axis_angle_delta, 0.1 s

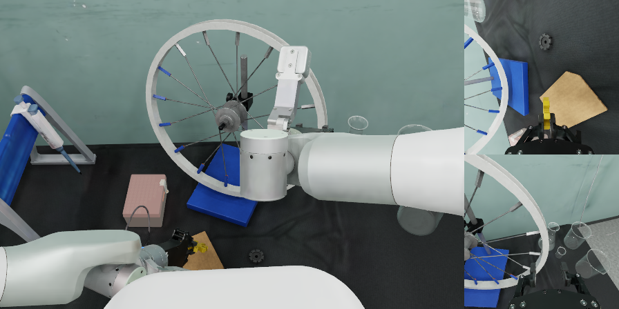R 573 -86 317, 79 -33 -52, -27 -94 19, 39. L 475 140 75, 63 -32 -71, -67 23 -70, 9. Camera -8 4 890, 67 6 -74, 5 -100 -3

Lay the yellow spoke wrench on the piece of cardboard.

right rotation: -0.16 0.53 -0.83 0.1; gripper: 4.0
left position: 0.0 0.0 -0.4; rotation: 0.36 0.02 0.93 0.1; gripper: 0.0
